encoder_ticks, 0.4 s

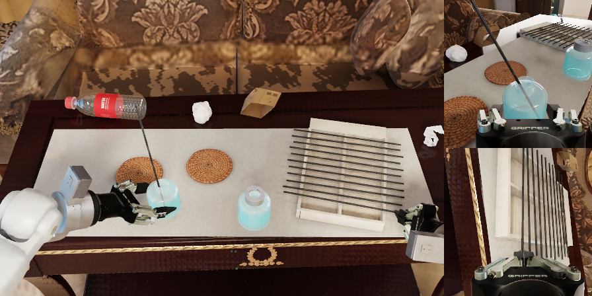R joints 2 15 -46 102 9 -23 -22, 629 -342 37, 78 14 -61, 63 -15 77, 2. L joints 6 -40 29 -77 -51 24 36, 673 143 34, 51 -70 -50, -81 -58 0, 68. Camera 8 -3 886, 69 2 -72, 1 -100 -2
2070,2219,1520,3210,2147,1788,1793,2,2114,1589,2372,1170,1463,2319,2456,68

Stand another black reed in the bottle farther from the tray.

2088,2218,1529,3211,2122,1796,1763,0,2114,1589,2372,1170,1463,2319,2456,58
